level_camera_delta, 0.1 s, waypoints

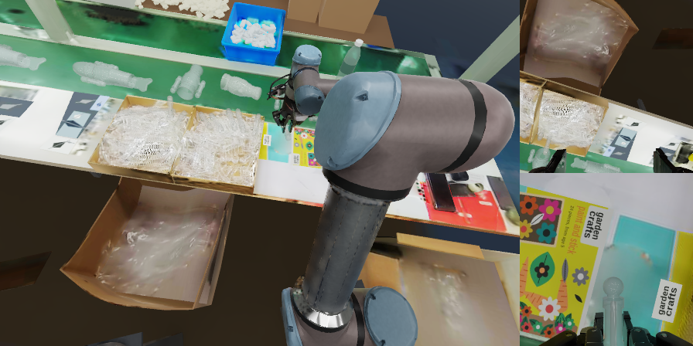R 172 712 618, 0 100 0, -99 0 -14, 22. L -423 326 217, -9 87 48, -98 1 -21, 87. Camera 757, 8 86 50, 100 -9 0

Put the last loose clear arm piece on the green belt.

R525427531500509500478 L500500500500500500501
